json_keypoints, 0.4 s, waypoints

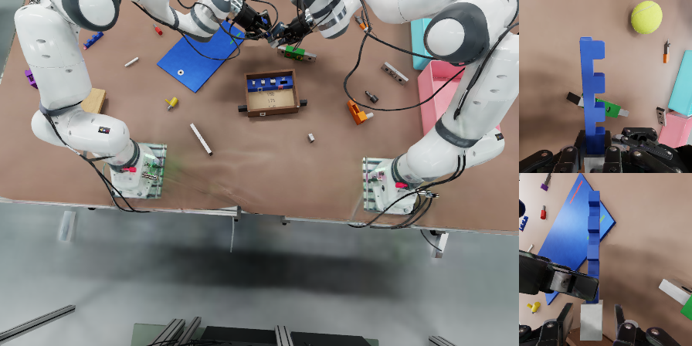R 508 -12 121, 0 73 -68, 25 -66 -71, 44. L 535 7 126, 0 -73 -68, 25 -66 71, 20. Camera -246 9 1035, 22 1 -98, 6 -100 0
{"right": {"points": [508.1, -99.9, 202.5, 500.6, 9.1, 143.3, 516.4, -33.6, 97.8]}, "left": {"points": [534.6, 94.5, 208.4, 539.6, -6.2, 140.5, 529.8, 20.0, 112.4]}}

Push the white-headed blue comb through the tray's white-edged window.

{"right": {"points": [506.8, -101.0, 202.3, 499.5, 6.4, 141.4, 514.2, -33.5, 98.9]}, "left": {"points": [534.8, 94.3, 208.4, 537.3, 0.0, 133.5, 532.3, 13.3, 119.3]}}
